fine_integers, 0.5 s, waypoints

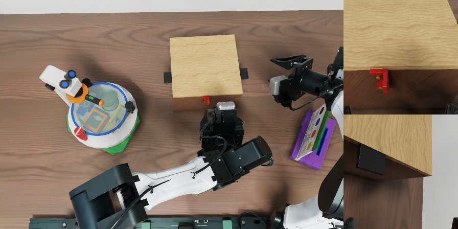R 415 -246 185, 58 66 -48, 58 7 81, 60. L 294 -84 169, 91 4 -41, 5 -100 0, 60. Camera 19 23 914, 35 2 -94, 0 -100 -2
41542,-24561,18523,13706,21681,15093,5979,29403,-8389,16921,-26156,-603,-16958,5992

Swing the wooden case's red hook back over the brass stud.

done
